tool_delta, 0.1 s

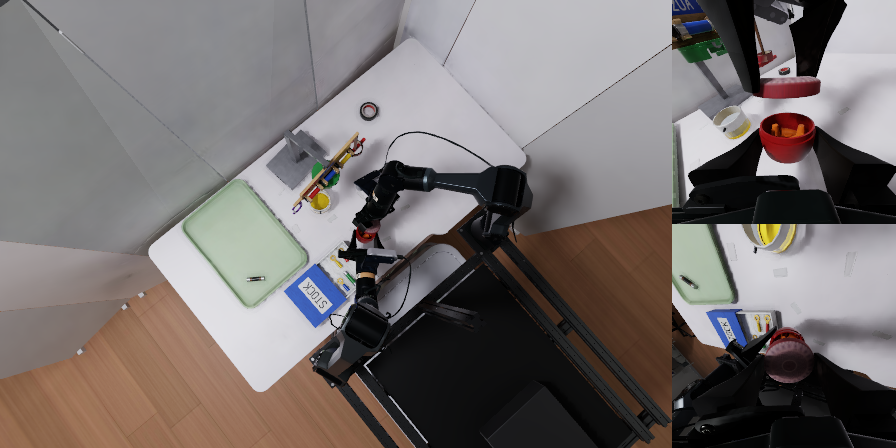R 100 1133 163, -18 90 -39, 76 38 53, 63. L 90 1193 133, 2 34 94, 98 17 -8, 61. Camera 1284, 0 99 14, 100 0 0

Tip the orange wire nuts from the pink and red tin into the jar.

R501528479499501498460 L495500500500500500459
